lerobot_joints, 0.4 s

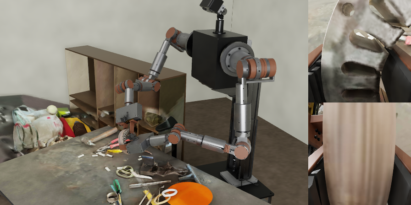R joints -56 99 72 -69 34 68 -5, 513 98 138, 23 68 -70, 64 -65 -42, 30. L joints -89 -82 116 -104 -18 28 11, 558 169 102, 67 -67 -34, -71 -70 -1, 33. Camera 947 1675 898, -32 -88 -34, -94 34 0
{"right_j1.pos": -55.6, "right_j2.pos": 98.9, "right_j3.pos": 72.5, "right_j4.pos": -69.3, "right_j5.pos": 33.6, "right_j6.pos": 67.6, "right_j7.pos": -5.3, "right_grip.pos": 42, "left_j1.pos": -88.8, "left_j2.pos": -81.5, "left_j3.pos": 116.4, "left_j4.pos": -103.8, "left_j5.pos": -18.1, "left_j6.pos": 28.2, "left_j7.pos": 10.5, "left_grip.pos": 46}

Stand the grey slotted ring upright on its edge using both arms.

{"right_j1.pos": -54.7, "right_j2.pos": 98.1, "right_j3.pos": 69.3, "right_j4.pos": -70.1, "right_j5.pos": 32.2, "right_j6.pos": 67.3, "right_j7.pos": -2.9, "right_grip.pos": 1, "left_j1.pos": -88.3, "left_j2.pos": -80.6, "left_j3.pos": 116.9, "left_j4.pos": -102.7, "left_j5.pos": -19.8, "left_j6.pos": 24.3, "left_j7.pos": 11.3, "left_grip.pos": 77}
